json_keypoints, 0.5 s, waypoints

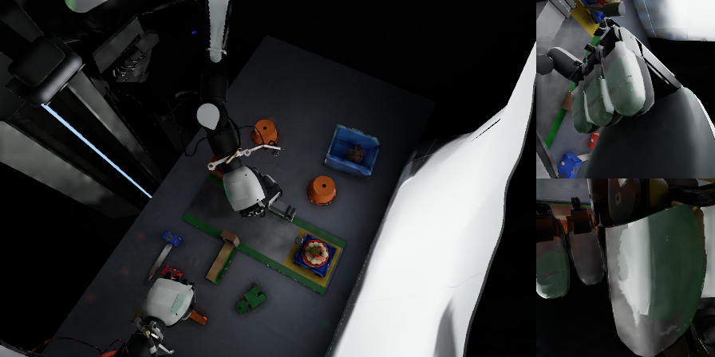R 360 -225 17, -50 -3 -87, 6 -100 0, 22, tips 34 95 72, 35 48 77, 22 75 8, 38 73 -4, 53 71 -16. L 446 108 109, 18 14 -97, 65 -76 1, 15, tips 28 -93 77, 26 -51 79, 19 -74 16, 35 -73 4, 52 -73 -8. Camera 571 -108 850, -18 32 -93, 87 49 0
{"right": {"points": [419.3, -222.0, 121.1, 358.7, -204.3, 17.0, 361.2, -246.2, 16.9], "thumb": [34.2, 95.3, 71.7], "index": [34.8, 48.4, 76.7], "middle": [21.8, 75.0, 8.3], "ring": [38.1, 72.7, -4.3], "little": [53.3, 70.7, -16.2]}, "left": {"points": [424.7, 90.2, 225.7, 457.5, 94.4, 109.0, 434.9, 120.6, 108.8], "thumb": [28.0, -92.8, 76.8], "index": [26.2, -51.0, 79.0], "middle": [19.0, -73.7, 16.0], "ring": [35.5, -73.3, 4.2], "little": [51.6, -73.1, -7.6]}}

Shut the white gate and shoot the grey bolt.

{"right": {"points": [419.2, -220.9, 120.6, 358.6, -201.4, 16.2, 361.1, -248.1, 16.5], "thumb": [34.2, 94.0, 71.4], "index": [34.8, 49.8, 76.2]}, "left": {"points": [428.3, 87.2, 227.2, 457.7, 92.4, 110.2, 447.6, 116.1, 111.6], "thumb": [28.0, -92.9, 76.9], "index": [26.2, -50.9, 79.0]}}
